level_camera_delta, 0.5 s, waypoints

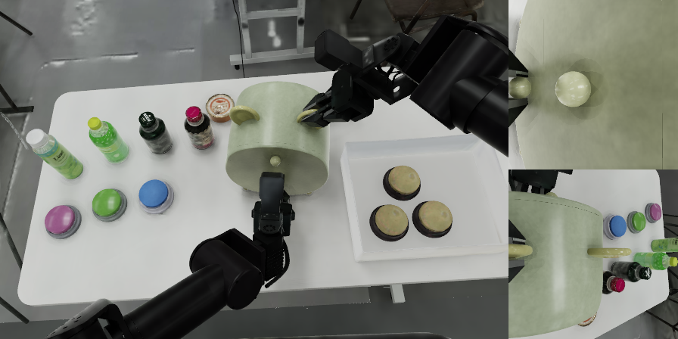R 73 645 418, -64 76 7, 10 -1 99, 13. L -1 859 339, 8 64 77, 99 0 -10, 20. Camera 909, -5 90 43, 100 6 0

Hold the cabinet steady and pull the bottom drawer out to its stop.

R500500500500500500487 L497501461500500500485
